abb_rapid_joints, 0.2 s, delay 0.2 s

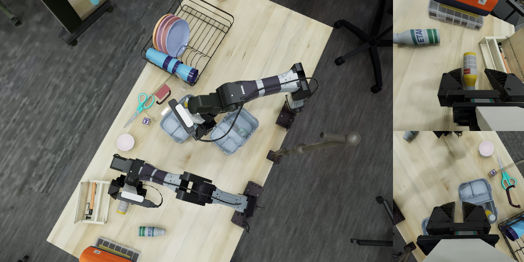R joints 39 108 106 -57 -11 -18, 350 88 212, 28 48 -83, 87 -50 0, 21. L joints 9 140 113 -47 -50 -90, 491 470 50, 5 79 -61, 95 15 26, 68. Camera 239 257 1244, 9 -16 -98, -90 -45 -1
T_ROB_R: MoveAbsJ [39.5,107.8,106.4,-56.6,-11.1,-17.5], vmax, fine, tool0;
T_ROB_R: g_MoveTo 20.8;
T_ROB_L: MoveAbsJ [8.8,140.1,112.7,-47.1,-50.4,-89.7], vmax, fine, tool0;
T_ROB_L: g_MoveTo 67.9;

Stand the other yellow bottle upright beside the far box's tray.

T_ROB_R: MoveAbsJ [39.5,107.8,106.4,-56.7,-11.1,-17.5], vmax, fine, tool0;
T_ROB_R: g_MoveTo 19.9;
T_ROB_L: MoveAbsJ [8.9,141.8,109.9,-42.8,-49.4,-88.4], vmax, fine, tool0;
T_ROB_L: g_MoveTo 68.1;
